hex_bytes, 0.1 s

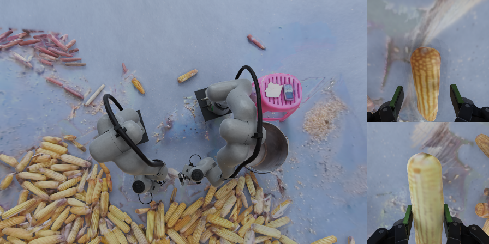R -213 1556 -109, 7 100 3, 39 0 -92, 45. L 77 1632 -65, 0 100 -2, -39 1 92, 72. Camera 1672, 0 98 19, 100 0 0

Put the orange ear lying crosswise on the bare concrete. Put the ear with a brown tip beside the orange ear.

800800800800800800F157F88407528038037E8016
